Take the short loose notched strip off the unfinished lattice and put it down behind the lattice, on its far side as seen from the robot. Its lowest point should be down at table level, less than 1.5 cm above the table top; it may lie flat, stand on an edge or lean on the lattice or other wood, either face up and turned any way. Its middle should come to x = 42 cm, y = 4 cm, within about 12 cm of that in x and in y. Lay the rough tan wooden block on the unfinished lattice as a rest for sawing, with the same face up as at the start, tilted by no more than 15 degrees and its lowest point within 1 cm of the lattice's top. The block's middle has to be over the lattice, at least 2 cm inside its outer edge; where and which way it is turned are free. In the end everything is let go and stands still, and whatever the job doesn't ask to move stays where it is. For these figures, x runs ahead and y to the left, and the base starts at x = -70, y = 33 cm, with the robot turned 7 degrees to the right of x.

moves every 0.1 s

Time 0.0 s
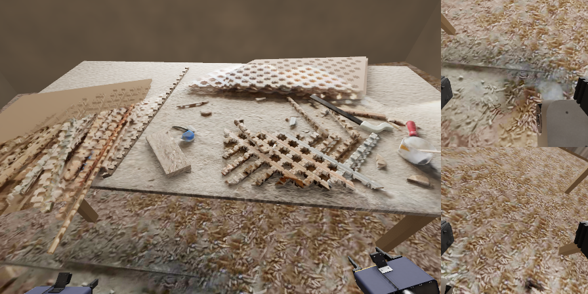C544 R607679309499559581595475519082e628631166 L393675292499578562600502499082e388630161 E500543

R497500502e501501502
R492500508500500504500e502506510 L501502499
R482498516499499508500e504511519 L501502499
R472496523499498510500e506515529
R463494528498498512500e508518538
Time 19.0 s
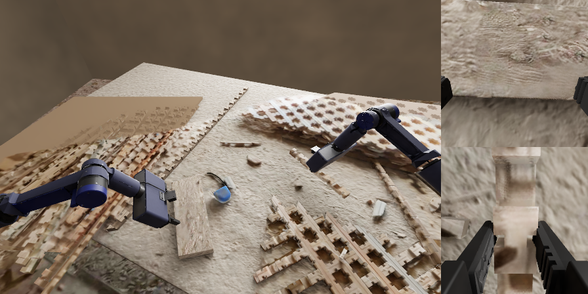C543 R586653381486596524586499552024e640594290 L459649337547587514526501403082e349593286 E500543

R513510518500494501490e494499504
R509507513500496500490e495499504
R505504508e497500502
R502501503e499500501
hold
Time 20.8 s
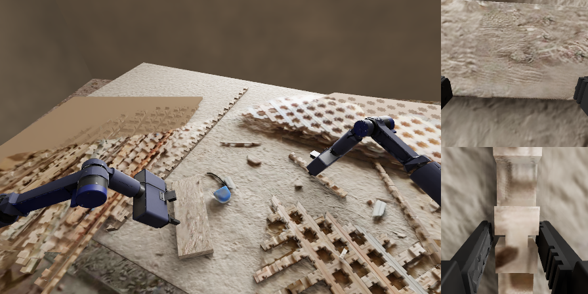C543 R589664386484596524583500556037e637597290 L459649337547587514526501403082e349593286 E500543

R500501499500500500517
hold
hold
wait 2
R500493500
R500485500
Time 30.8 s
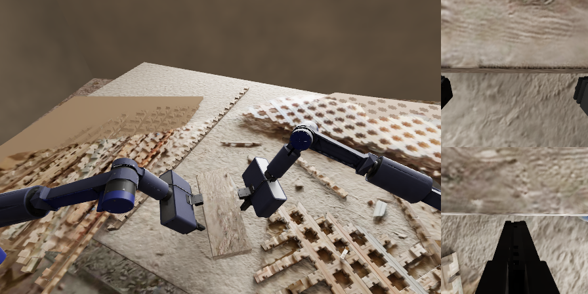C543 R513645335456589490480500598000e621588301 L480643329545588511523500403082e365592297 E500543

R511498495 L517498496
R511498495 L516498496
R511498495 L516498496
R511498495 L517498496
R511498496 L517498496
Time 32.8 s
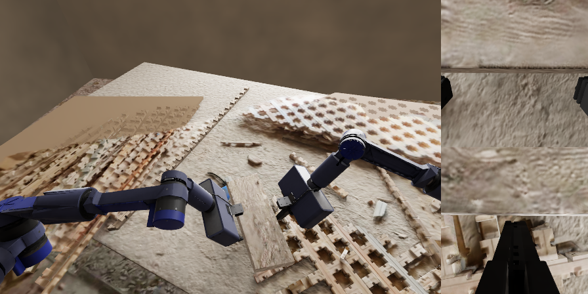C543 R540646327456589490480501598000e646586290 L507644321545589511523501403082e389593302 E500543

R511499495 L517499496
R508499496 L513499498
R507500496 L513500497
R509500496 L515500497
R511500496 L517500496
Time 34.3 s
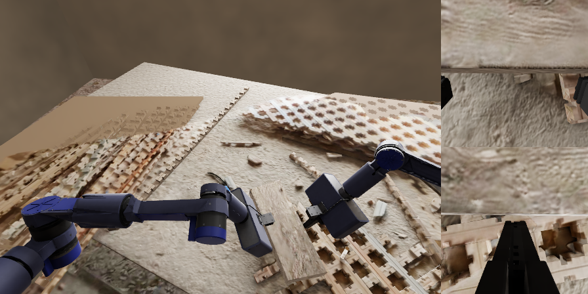C543 R559649321456589490480501598000e662583278 L526647315545588511523501403082e408594302 E500543

R511500495 L517500496
R510501495 L516500496
R507500496 L513500497
R507502496 L512502497
R508504496 L514504497
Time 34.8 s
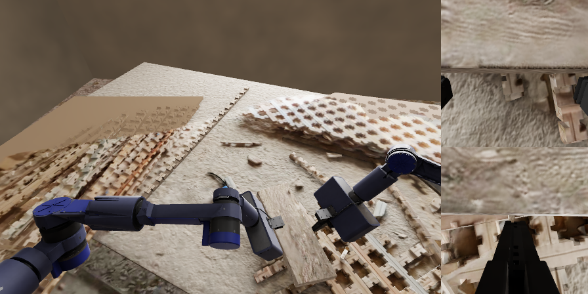C543 R565650319456589490480501598000e666582274 L532648314545589511523501403082e414594301 E500543

R509505495 L515505497
R509505495 L515505497
R509505496 L515505496
R509505495 L515505496
R509505495 L515505496
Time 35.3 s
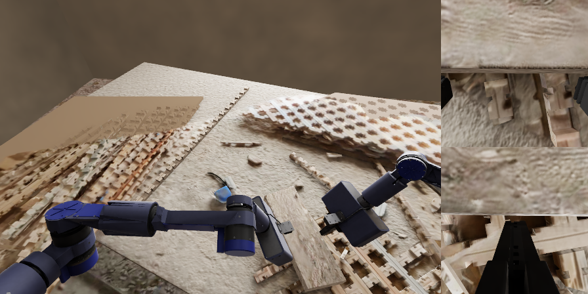C543 R572654318456589490480501598000e670581269 L539652312545589511523501403082e419595299 E500543

R505503497 L510502498
R499505498 L505504499
R497508498 L503508500
R498508499 L502509500
R498506499 L501508500
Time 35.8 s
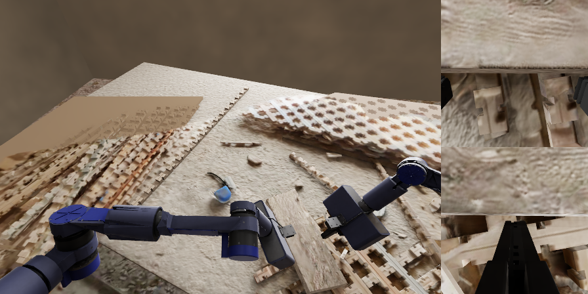C543 R573658317456589490480501598000e670582268 L540656311545588511523501403082e420596298 E500543

R499504499 L500507500
R501503500 L499505499
R503501500 L497503499
R505500501 L495502499
R507499502 L492499499
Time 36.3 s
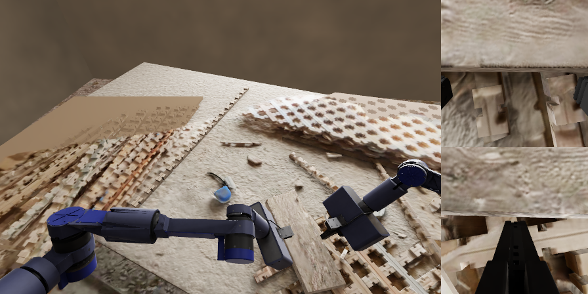C543 R573658317453588489478500598000e671581267 L539657311547587512523501403082e418597298 E500543

R509497502 L491497499
R508489502500500500516 L492489499
R507482502500500500516 L493482499
R509471502500500499540 L492471498
R511463503500500499540 L490464498
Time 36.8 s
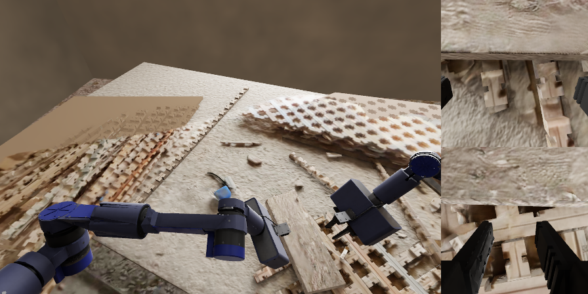C543 R577649318454588489479501598036e673578266 L535648310547587512523500403082e415595300 E500543

R513459504500500500540 L488460498
R514459504500500500538 L486459498
R509476503501500500521 L492476500
R503493502501500500507 L498493501
hold
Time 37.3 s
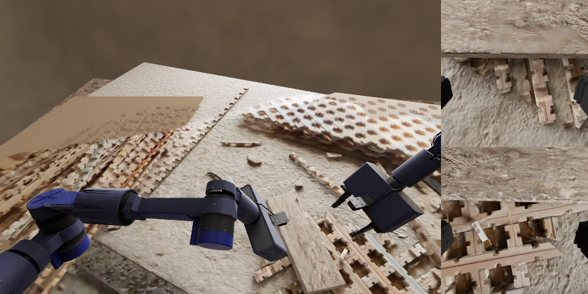C543 R581636319454588489478500598082e676571265 L531634310548587512523501403082e412589304 E500543

hold
hold
hold
hold
hold
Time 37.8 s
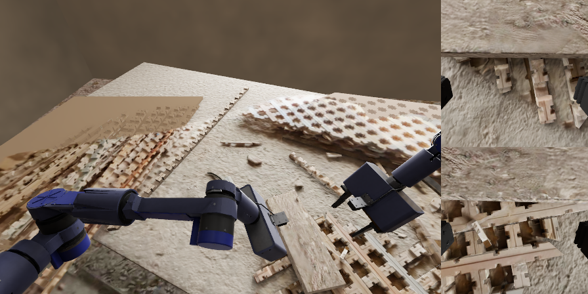C543 R581636319454588489478500598082e676571265 L531634310547587512523501403082e412589304 E500543

hold
hold
hold
hold
hold
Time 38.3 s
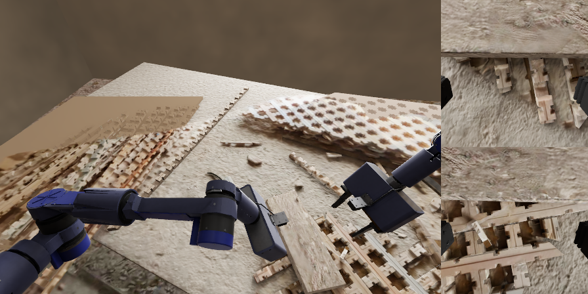C543 R581636319454588489478500598082e676571265 L531635310547587512523501403082e412589304 E500543

done
